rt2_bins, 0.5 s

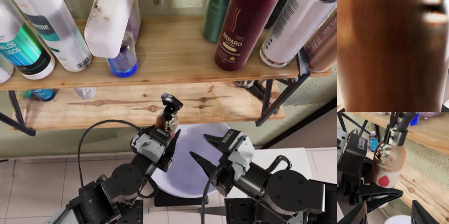R 129 -24 299, 62 73 -29, 76 -65 -1, 45. L 195 46 225, 83 -54 -14, -54 -84 -1, 47. Camera 12 50 783, 38 -1 -93, -2 -100 0

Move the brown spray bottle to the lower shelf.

0 129 130 126 129 128 131 137 114 122 106 130 130 115 250
